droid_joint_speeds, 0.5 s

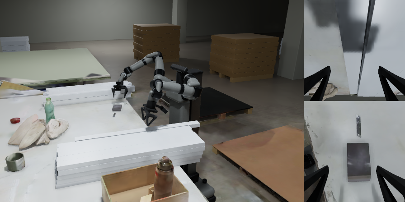R joints -38 130 -42 -122 64 -4 -58, 381 -375 108, 35 51 -79, 83 -56 1, 88. L joints -78 55 -42 -81 -114 -89 19, 527 320 182, 29 -7 -96, 25 97 0, 88. Torso joints 516. Base. Camera 1274 1588 848, -50 -80 -34, -85 53 0

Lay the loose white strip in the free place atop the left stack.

[0.00, 0.00, 0.00, 0.00, 0.00, 0.00, 0.00, 0.00, -0.04, 0.01, -0.01, 0.00, 0.01, 0.00, 0.00, 0.00, 0.000, 0.000, 0.000, 0.000]
